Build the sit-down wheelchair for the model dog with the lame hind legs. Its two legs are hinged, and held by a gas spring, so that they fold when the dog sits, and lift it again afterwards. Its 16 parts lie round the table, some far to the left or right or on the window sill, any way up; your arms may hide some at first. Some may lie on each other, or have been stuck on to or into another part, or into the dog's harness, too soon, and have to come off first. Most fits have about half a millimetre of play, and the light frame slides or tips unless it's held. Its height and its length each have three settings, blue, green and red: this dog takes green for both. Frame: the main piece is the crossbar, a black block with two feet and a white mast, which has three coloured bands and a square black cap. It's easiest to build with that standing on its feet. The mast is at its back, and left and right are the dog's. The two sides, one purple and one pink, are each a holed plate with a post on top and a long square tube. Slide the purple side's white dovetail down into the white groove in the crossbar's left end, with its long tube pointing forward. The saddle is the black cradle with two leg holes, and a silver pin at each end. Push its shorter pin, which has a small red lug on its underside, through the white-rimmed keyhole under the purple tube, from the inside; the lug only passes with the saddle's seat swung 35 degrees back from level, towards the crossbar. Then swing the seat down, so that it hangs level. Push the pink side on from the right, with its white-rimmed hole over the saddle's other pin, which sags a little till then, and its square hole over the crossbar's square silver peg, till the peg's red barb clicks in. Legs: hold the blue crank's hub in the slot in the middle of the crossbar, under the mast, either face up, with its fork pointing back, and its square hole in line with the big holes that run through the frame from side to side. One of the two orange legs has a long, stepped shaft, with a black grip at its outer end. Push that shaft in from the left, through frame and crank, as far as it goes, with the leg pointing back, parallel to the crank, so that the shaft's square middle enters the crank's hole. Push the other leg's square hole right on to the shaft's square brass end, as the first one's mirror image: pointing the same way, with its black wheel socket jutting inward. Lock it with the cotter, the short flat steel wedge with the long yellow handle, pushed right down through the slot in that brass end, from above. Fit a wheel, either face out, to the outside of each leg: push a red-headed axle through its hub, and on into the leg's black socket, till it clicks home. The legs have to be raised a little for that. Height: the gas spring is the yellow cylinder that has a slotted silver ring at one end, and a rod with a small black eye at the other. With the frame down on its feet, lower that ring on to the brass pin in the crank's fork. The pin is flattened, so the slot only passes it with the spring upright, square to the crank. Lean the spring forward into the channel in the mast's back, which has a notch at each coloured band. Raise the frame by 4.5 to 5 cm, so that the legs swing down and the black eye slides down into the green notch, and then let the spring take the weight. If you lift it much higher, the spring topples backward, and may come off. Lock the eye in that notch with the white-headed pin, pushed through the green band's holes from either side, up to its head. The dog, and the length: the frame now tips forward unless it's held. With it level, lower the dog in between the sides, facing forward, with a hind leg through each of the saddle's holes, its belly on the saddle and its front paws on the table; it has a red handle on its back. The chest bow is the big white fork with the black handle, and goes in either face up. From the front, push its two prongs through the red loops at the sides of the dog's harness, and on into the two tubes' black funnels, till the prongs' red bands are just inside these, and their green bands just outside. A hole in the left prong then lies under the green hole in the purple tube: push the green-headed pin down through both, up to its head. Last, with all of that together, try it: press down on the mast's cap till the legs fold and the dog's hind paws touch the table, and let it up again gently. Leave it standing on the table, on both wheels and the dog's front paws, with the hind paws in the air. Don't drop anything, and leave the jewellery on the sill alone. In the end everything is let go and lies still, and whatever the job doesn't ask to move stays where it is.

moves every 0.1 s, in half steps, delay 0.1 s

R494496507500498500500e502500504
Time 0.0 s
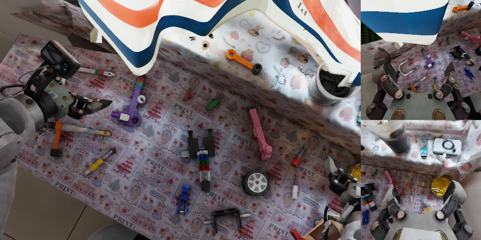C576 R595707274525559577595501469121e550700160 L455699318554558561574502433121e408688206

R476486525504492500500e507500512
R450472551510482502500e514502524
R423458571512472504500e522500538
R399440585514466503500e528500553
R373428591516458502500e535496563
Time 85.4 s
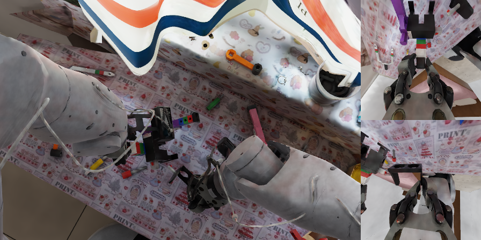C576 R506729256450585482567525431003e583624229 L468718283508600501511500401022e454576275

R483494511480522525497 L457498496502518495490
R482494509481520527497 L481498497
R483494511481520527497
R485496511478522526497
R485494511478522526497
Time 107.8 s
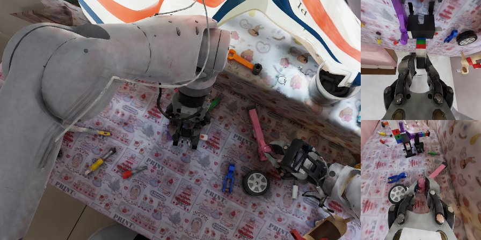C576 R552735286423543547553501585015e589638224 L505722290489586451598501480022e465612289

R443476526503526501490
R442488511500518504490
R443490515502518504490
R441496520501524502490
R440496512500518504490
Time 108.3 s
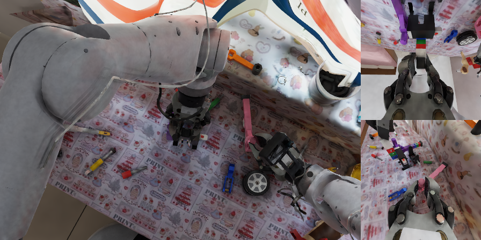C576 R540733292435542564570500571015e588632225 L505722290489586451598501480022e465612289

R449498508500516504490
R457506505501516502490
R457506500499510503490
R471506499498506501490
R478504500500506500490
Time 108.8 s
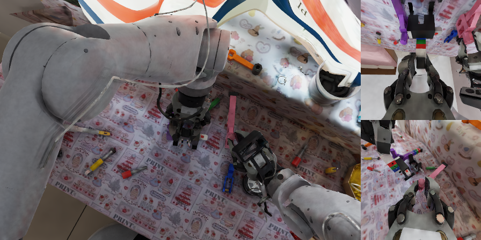C576 R531733294442541571578501563015e586634227 L505722290489586451598501480022e465612289

R480506499501506502490
R480506498499506503490
R482504499
R483504501500504500490
R486504502
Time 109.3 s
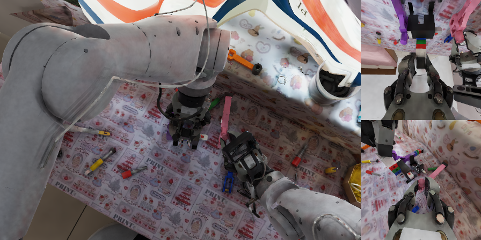C576 R527735294446540574581500558015e585636227 L505722290489586451598501480022e465612289

R484504498499504503490
R488502498
R493502499
hold
hold
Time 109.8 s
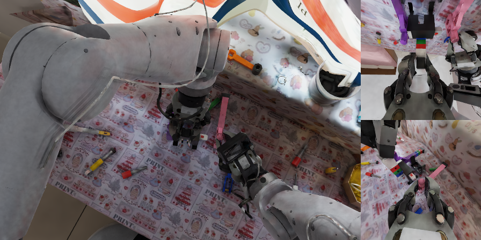C576 R524736294447540575582502557015e584637228 L505722290489586451598501480022e465612289

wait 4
R496498500
R489498500497500499490
R488500498
R489496500
R490498502
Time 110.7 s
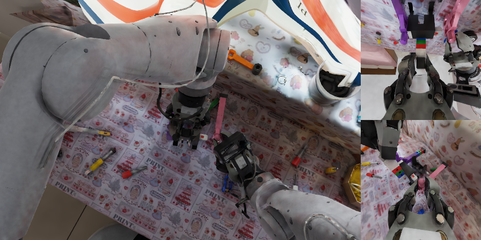C576 R523736294447541574582502557015e583637228 L505722290489586451598501480022e465612289

R490498502
R490498502
R490498502
R488494503
R489490500
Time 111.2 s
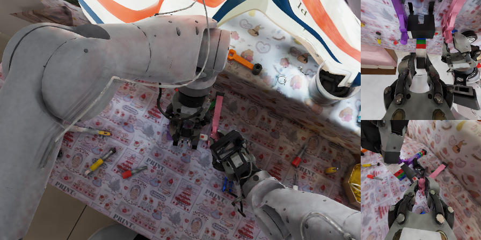C576 R520735295448541575582502557015e582637229 L505722290489586451598501480022e465612289

R487490501
R488494503
R490496502
R496498502
hold
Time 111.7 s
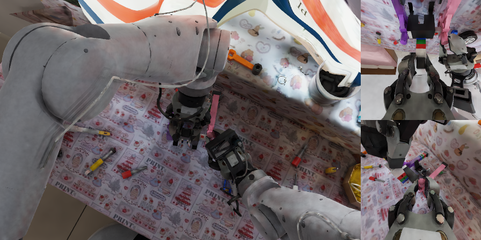C576 R518734295448541575582502557015e582636230 L505722290489586451598501480022e465612289

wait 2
R494500500
R487500501
R487500501
R500500500
R500500500
hold
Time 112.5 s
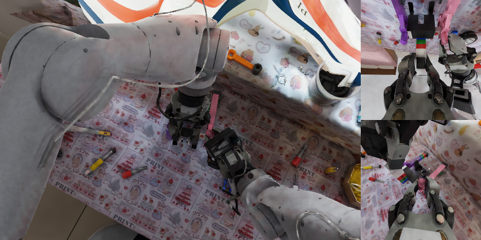C576 R518734296448541575582502557015e581636230 L504722291489586451598502481022e465612289

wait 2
R499498498
R498496496
R495496498
R491498499
R487498501
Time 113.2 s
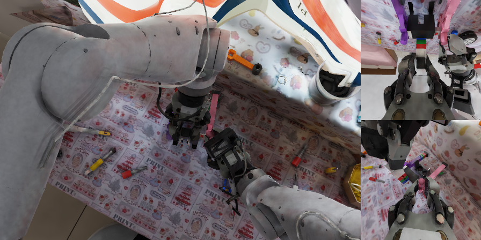C576 R517734295448542574582502557015e581636230 L504722291489586451598502481022e465612289

R486498502
R486498502
R486498502
R485498500
R485498500
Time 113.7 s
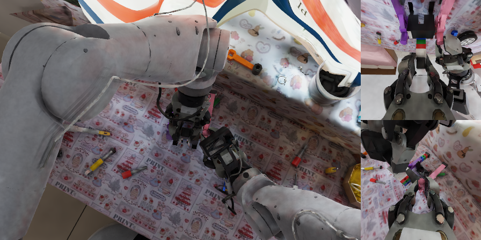C576 R515734296448542575582501557015e580637230 L504722291489586451598502481022e465612289

R489498500
R491498499
R497498499
R501498497
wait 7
R503500501
R506500500
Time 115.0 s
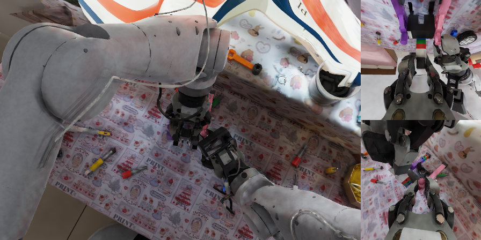C576 R515734296448541574582502557015e580637231 L505722290489586451598501481022e465612289

R504500500
R503500503
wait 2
R503500503
R503500503
hold
R500500500502502499514 L500502500500500500516
R498500501500500500513 L500502500500500500516
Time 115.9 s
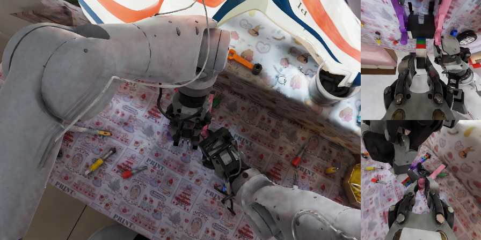C576 R515733296448541575582501557017e580637230 L505722290489586450598501481023e465612289

R497500499500500500510 L500502500500500500513
hold
R513492479 L504478514
R527482461 L505456524
R533484460498494494500 L499452524507494501500
